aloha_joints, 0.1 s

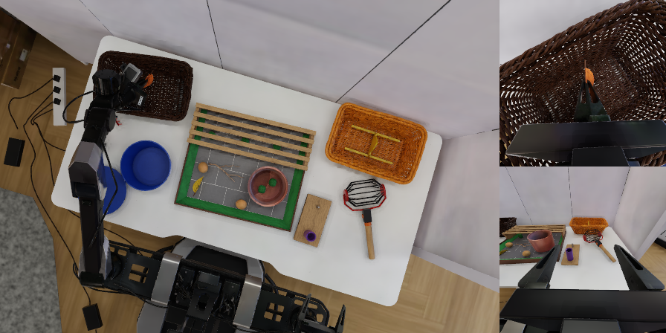R joints 1 1 -2 2 -2 -1, 119 -340 207, 100 -5 0, -5 -100 1, 98. L joints 11 154 -125 20 -21 22, 614 373 68, 66 -25 -71, -36 -93 0, 1. Camera 395 -37 1415, 3 1 -100, 27 -96 0
[0.190, 2.696, -2.176, 0.354, -0.367, 0.390, 0.01, 0.016, 0.013, -0.028, 0.028, -0.041, -0.010, 1.00]

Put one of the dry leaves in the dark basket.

[0.184, 2.726, -2.158, 0.306, -0.362, 0.385, 0.31, 0.016, 0.013, -0.028, 0.028, -0.041, -0.010, 1.00]
